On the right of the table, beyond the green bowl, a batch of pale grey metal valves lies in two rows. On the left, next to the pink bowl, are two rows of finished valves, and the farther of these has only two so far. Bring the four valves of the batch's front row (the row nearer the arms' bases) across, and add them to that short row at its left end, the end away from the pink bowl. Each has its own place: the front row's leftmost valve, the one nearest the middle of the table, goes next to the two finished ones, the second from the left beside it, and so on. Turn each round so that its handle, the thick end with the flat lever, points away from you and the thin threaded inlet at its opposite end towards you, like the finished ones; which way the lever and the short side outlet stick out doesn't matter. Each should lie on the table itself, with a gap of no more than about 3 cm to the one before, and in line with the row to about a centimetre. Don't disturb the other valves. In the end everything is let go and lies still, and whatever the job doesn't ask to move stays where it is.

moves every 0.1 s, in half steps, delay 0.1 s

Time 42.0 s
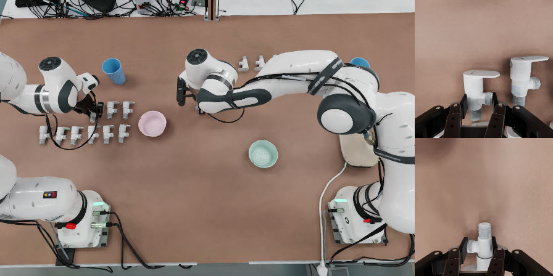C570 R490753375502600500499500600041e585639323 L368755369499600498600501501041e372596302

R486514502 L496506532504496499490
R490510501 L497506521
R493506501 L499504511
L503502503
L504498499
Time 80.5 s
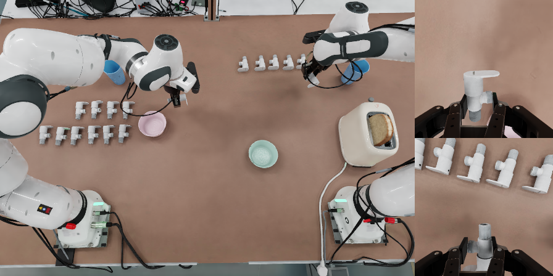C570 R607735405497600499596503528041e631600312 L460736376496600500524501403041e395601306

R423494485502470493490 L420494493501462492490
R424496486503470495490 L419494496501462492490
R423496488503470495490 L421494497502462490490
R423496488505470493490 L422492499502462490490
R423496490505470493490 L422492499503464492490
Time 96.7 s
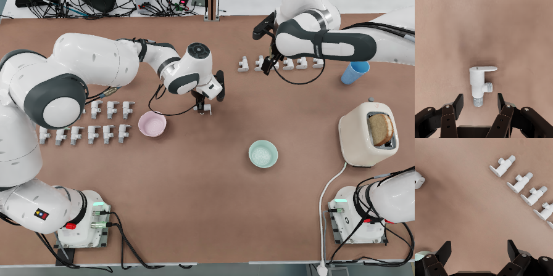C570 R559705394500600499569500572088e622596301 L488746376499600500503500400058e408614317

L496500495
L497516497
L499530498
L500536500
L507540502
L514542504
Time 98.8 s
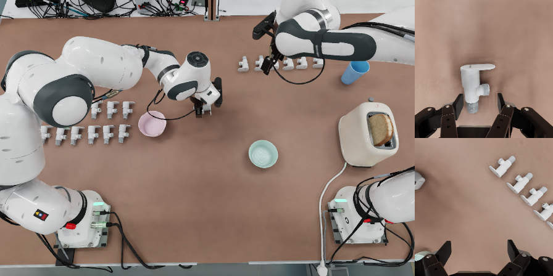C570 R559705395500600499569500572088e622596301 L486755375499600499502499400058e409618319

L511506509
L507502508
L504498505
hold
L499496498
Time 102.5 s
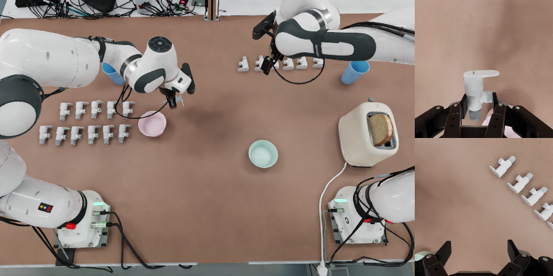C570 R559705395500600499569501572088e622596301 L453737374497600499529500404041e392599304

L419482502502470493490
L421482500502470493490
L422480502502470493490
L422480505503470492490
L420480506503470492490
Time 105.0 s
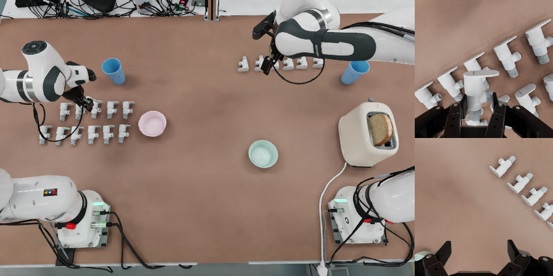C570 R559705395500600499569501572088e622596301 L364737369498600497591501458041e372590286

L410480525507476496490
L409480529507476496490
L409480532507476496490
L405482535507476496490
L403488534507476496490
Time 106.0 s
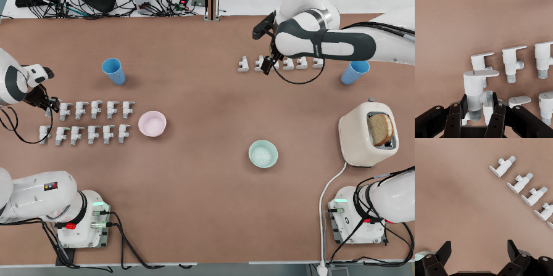C570 R559705395500600499569501572088e622596301 L330737366498600499600501490041e365591287

L412548542503480497490
L423556543503484497490
L440554544505488496490
L457552542506494498490
L467544542
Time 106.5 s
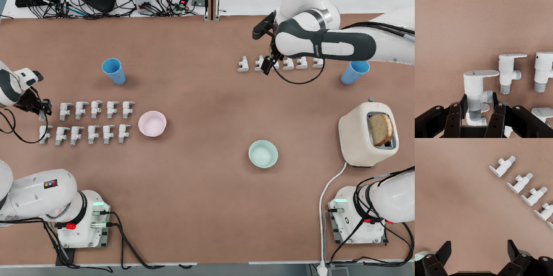C570 R559705395500600499569500572088e622596301 L318745366500600498600500503041e360594296

L475532541
L479526540
L479522540504502499490
L482520540504504499490
L482520540504504499490
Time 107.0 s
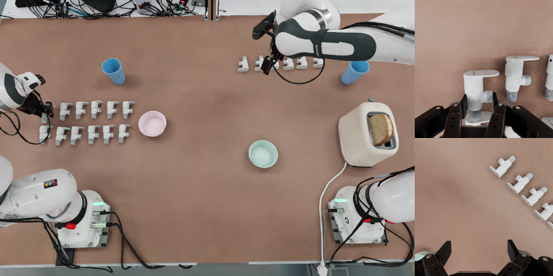C570 R559705395500600499569500572088e622596301 L317751366500600497600501504041e358597302

L482520540507502499490
L482518540507502499490
L483516539507502499490
L482514537506502498490
L482512537506502498490
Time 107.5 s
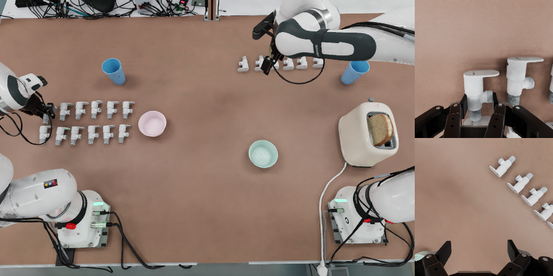C570 R559705395500600499569501572088e622596301 L317754366500600497600501504041e357599304

L482510537506504498490
L480508538506504500490
L483506539506502500490
L483504539506502500490
L483504539506502500490
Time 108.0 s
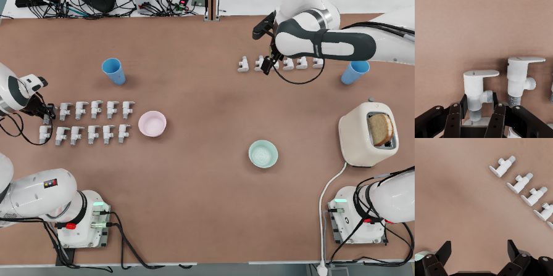C570 R559705395500600499569501572088e622596301 L317755366500600497600500504041e356599305

L483504539506502500490
L486504533
L490506522
L495504512
L500502503
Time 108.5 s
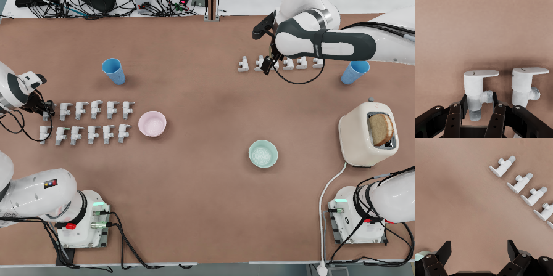C570 R559705395500600499569501572088e622596301 L314755371500600500600500503041e356601307

hold
L500496494
L499494496
L499494496
L500494494
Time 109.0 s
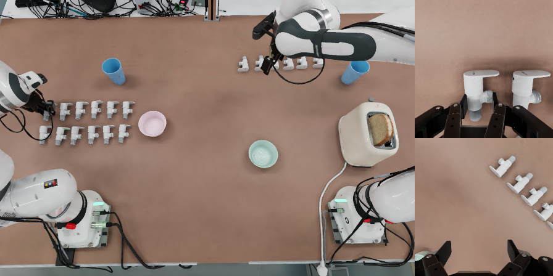C570 R559705395500600499569501572088e622596301 L314756371500600500600500503041e356601308

L502496496
L502496496
L503496497
L503496497
L503496497502500499514
L502496496502500499510
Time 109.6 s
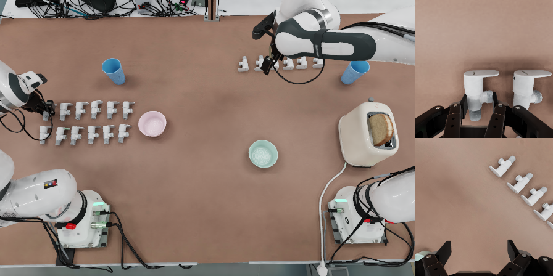C570 R559705395500600499569501572088e622596301 L314756371500600500600500503041e356601308

L502496496500500500510
L502496496500500500505
L503498495
L503502492
L502502493
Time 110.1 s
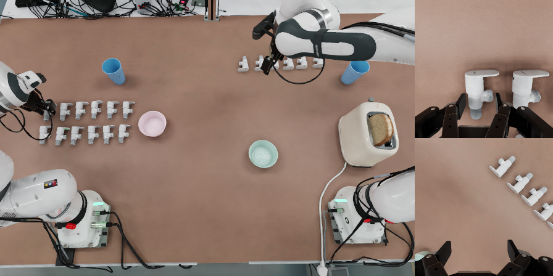C570 R559705395500600499569501572088e622596301 L314755371500600501600500503051e356601307

L500502497
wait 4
L498480501
L498460501
L500432500
L502412496
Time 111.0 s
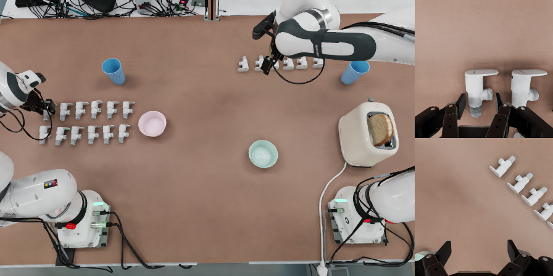C570 R559705395500600499569501572088e622596301 L314753372500600501600500503051e357600305

L506400492497500500538
L512396489496500501538
L522398489496498501537
L529402488496498501523
L540410489496498501510
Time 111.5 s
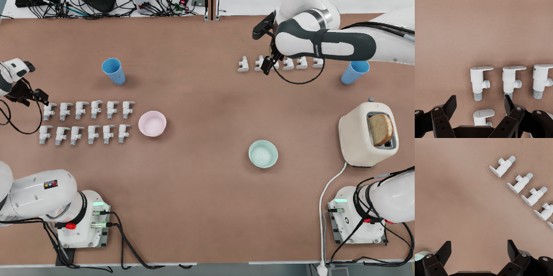C570 R559705395500600499569501572088e622596301 L315735372501600502600499502084e361593293

L548416488494496502500
L535442488495496504500
L522468489495496504500
L508488491495496504500
L502500490494496502500
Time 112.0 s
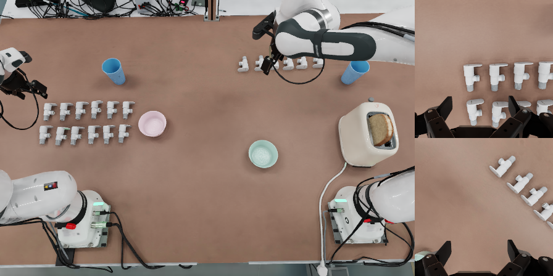C570 R559705395500600499569501572088e622596301 L322722372502600502600498502089e365589282

L499502493494498502500
L498500494495498504500
L497500497495498504500
hold
hold
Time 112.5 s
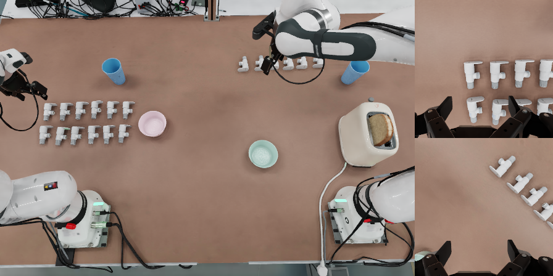C570 R559705395500600499569501572088e622596301 L322723371500600500600500503089e365589282

L500498503
L498498504
L498498504
L498498504
L498498504
L498498504
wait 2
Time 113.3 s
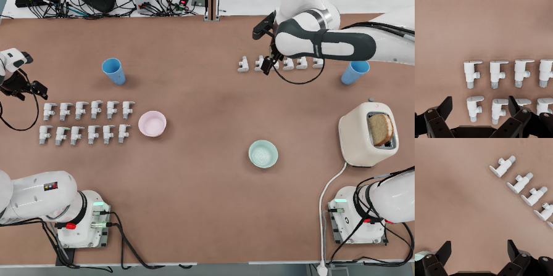C570 R559705395500600499569501572088e622596301 L322722371500600500600500503089e365589282

hold
hold
hold
hold
hold
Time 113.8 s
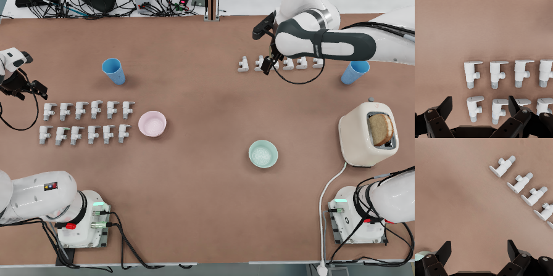C570 R559705395500600499569501572088e622596301 L322722371500600500600500503089e365589282

hold
hold
hold
hold
hold
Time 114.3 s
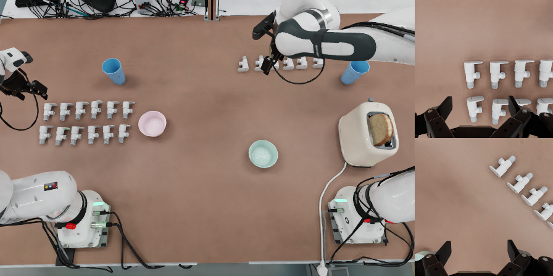C570 R559705395500600499569501572088e622596301 L322722371500600500600500503089e365589282

done
